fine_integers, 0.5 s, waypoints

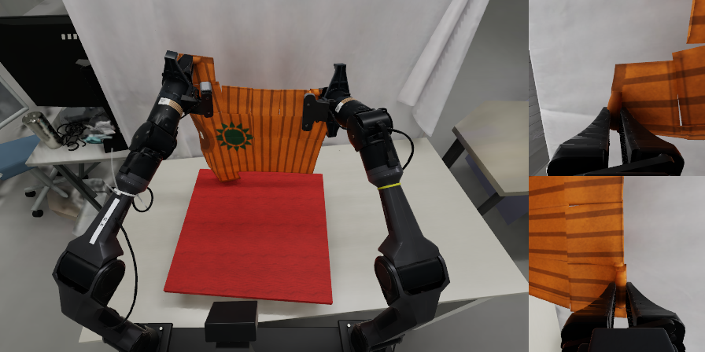R 470 -191 500, 93 18 -31, 31 -1 95, 11. L 489 130 580, 96 -18 22, 24 15 -96, 11. Camera -100 -50 889, 63 1 -78, -1 -100 -3
46999,-19141,49986,13849,15600,12078,1093,48943,12966,57970,-8325,12238,-13022,1142

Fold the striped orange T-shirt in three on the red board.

43391,-18976,44368,15134,16448,11300,0,45037,13407,52735,-10050,14714,-11831,0
